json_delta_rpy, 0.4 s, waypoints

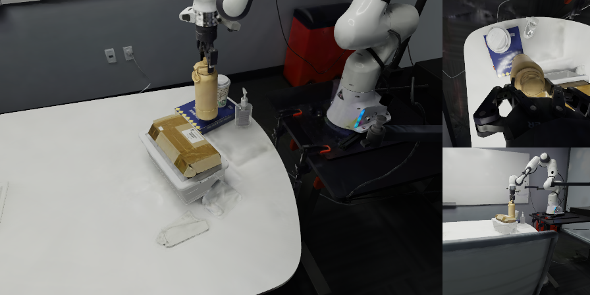R 439 -289 312, 1 -2 -100, -12 99 -2, 68. Camera 704 735 935, -21 -68 -70, -95 30 0

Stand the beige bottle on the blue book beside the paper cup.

{"arm": {"position": {"x": 46.0, "y": -63.7, "z": -4.2}, "rotation": {"roll": 1.0, "pitch": 0.7, "yaw": -0.4}, "grip": 0.31}}
